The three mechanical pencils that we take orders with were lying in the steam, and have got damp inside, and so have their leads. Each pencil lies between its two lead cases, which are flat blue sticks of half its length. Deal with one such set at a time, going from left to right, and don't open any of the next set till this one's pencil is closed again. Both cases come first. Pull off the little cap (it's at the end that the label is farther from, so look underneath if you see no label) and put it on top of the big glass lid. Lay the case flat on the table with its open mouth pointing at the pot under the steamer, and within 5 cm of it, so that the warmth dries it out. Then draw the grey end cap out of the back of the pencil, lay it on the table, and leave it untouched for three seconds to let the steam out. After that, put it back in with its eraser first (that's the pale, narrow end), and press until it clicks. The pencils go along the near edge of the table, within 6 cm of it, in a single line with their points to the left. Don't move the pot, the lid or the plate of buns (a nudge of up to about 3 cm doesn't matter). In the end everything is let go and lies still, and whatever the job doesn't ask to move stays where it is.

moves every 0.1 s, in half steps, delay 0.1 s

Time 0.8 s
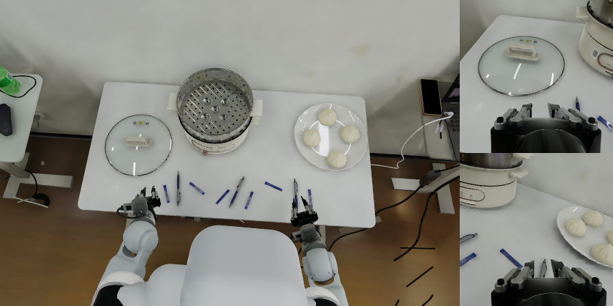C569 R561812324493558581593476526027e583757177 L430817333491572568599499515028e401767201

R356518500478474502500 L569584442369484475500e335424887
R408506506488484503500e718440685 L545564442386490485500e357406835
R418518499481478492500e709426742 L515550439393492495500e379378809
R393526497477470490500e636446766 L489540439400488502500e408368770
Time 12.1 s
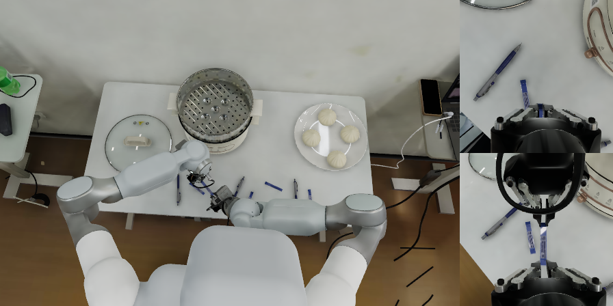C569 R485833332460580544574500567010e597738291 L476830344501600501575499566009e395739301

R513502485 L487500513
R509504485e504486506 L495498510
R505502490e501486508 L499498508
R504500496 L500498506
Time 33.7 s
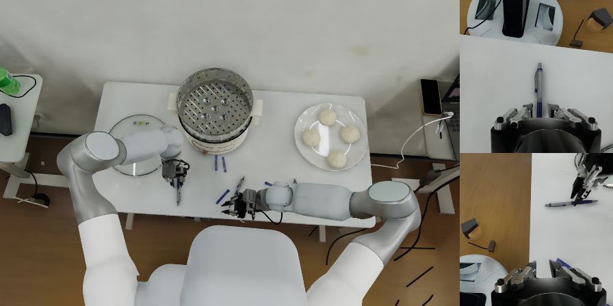C569 R494831318434575503505501600021e607713293 L449841342500596474400498495026e412696321

L500506502500500500473
L502504502500500500473
L502504500500500500483
L502502500500500500493
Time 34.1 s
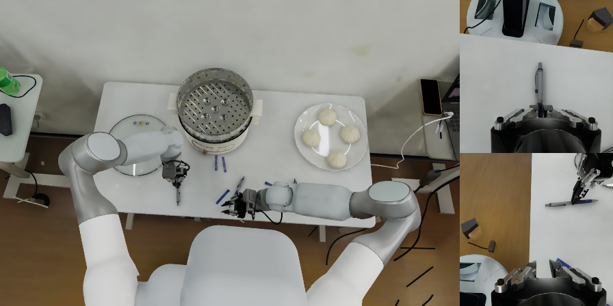C569 R494831318434575503505501600021e607713293 L449842342500596474400498495008e412697321

L500490498500500500493
L500478498500500500493
L500458498500494502493
L498448498502488502493
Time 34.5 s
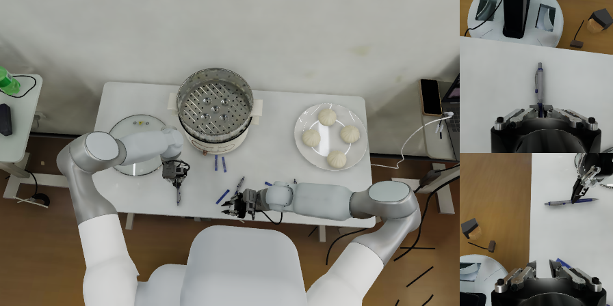C569 R494831318434575503505501600021e607713293 L449840342500596473400498494008e411695320

L501464486504466502493
L500482472506446503493
R496500500 L496500456504434504493
R494502500 L500504454504428502493
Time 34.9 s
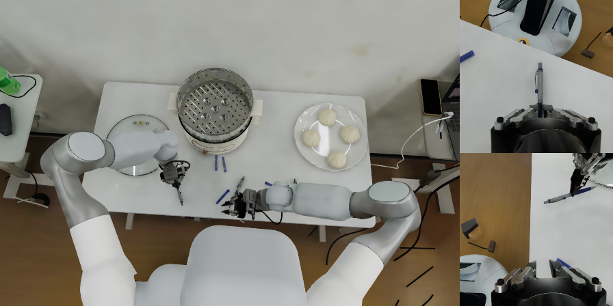C569 R494831318434575503505501600021e606713294 L449834338507598479409498459008e402690316

R480508500 L500508452502426500493e424518458
R468512501 L504506453502426498493e420526452
R460514499 L508508451500424494493
R458516501 L510508449498426494493
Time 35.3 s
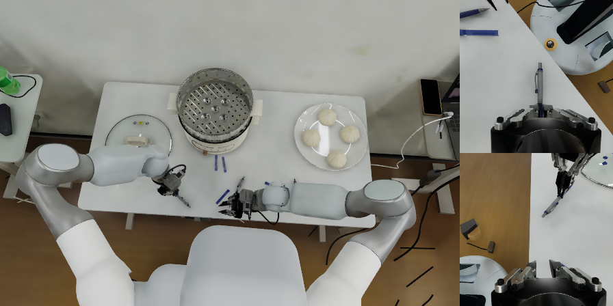C569 R490833318434575503505501600021e604715295 L448835331515598488439499421008e390692308

R456516502 L506510451495428492493
R454516502 L508510451495432490493e432546435
R454516500e471532512 L503518464495452492493e452542452
R454516500e473534510 L508522471495472492493
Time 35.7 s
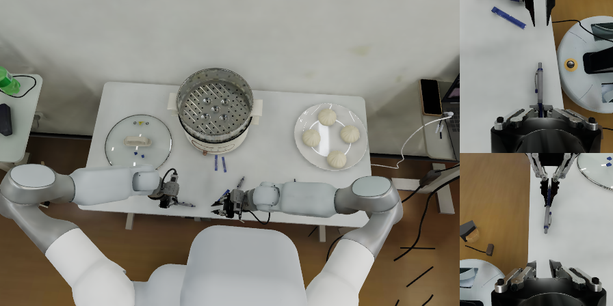C569 R483836319434575503505501600021e598719299 L449838322524597496485500401008e378699298

R456516500 L505524490498486496493
R458514499 L499526492
R470510498 L500518500
R480504500 L502510500
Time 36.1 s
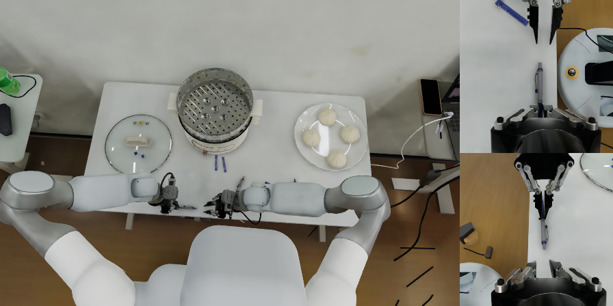C569 R476839319434575503505501600021e594724300 L450842319527596497494499400008e376703296

R492502501 L500506500
R496500502 L498506498
L498506496
L498506496
L498506496
L498506496
L498506496
L498506496
L498506496
L498506496
L498506496
L498506496
L498506496
R492504503 L498504498
R486506505 L498504498
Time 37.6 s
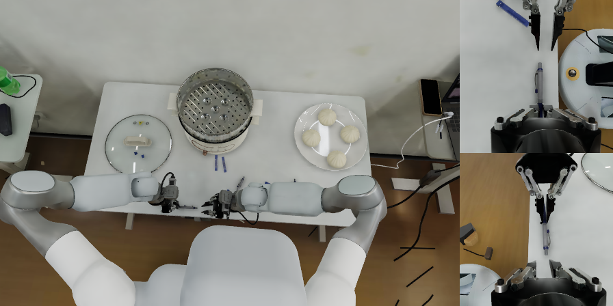C569 R474839319434575503505501600021e592725301 L450842320527596497494499400008e376704296

R474512506 L500504498
R469516509 L500502500
R472516506
R480516502
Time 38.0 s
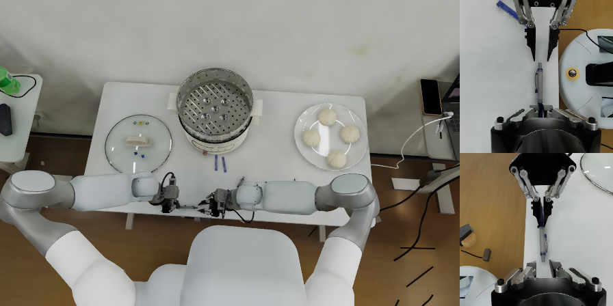C569 R470842321434575503505500600021e588727303 L450842320527596497494499400008e376704296

R490512499 Le509494509
R494506498 Le509492511
hold
L498502498
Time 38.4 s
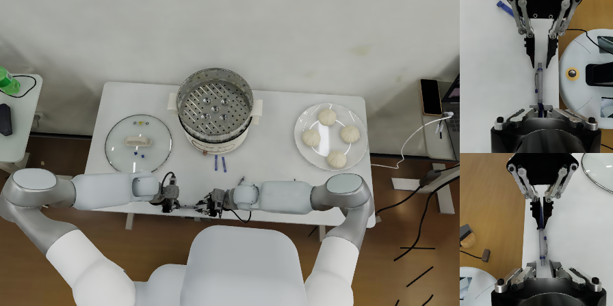C569 R468844321434575503505500600021e586729303 L451842320527596497494499400008e377703297

R500500498500500500478
R500502498500500500478
R500502498500500500486
R500500498500500500495
